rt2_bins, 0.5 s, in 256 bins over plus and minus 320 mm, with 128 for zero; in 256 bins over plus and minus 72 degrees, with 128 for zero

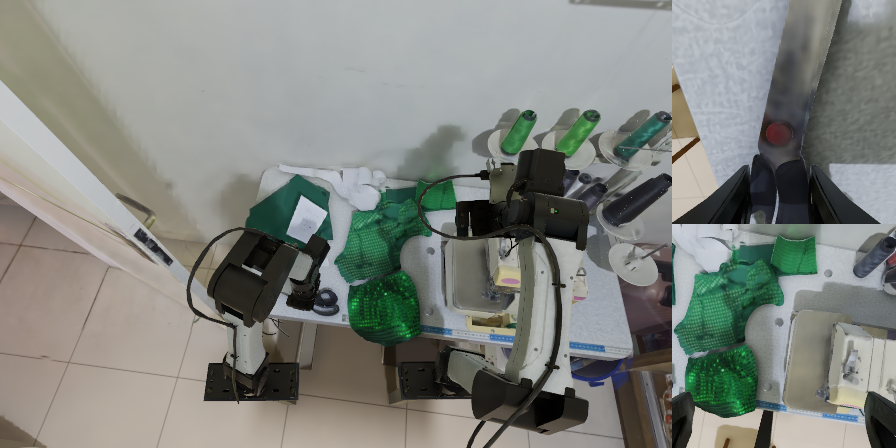R 267 -261 391, 47 0 -88, 3 -100 1, 98. L 217 111 26, -2 1 -100, 97 -24 -2, 35. Camera -81 30 1048, 46 0 -89, -1 -100 0

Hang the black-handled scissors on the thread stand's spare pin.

0 127 164 92 136 94 166 0 151 108 170 129 126 118 202
